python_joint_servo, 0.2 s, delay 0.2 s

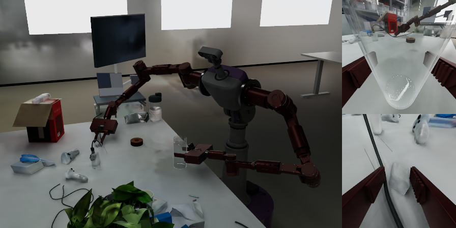R joints 7 22 2 -78 149 27 -79, 754 -478 28, 63 55 -55, 65 -76 -1, 39. L joints 19 45 -14 -112 54 -2 -100, 503 47 89, 36 -92 -18, -93 -37 0, 76. Base. Camera 1480 1292 888, -56 -76 -34, -81 59 0
right.servo_j([0.121, 0.382, 0.038, -1.368, 2.605, 0.473, -1.379])
right.gripper.move(0.039)
left.servo_j([0.332, 0.788, -0.237, -1.953, 0.945, -0.041, -1.748])
left.gripper.move(0.076)
base.move(0.000, 0.000, 0.000)

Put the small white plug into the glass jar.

right.servo_j([0.063, 0.391, 0.118, -1.360, 2.558, 0.481, -1.352])
right.gripper.move(0.010)
left.gripper.move(0.060)
base.move(0.000, 0.000, 0.001)
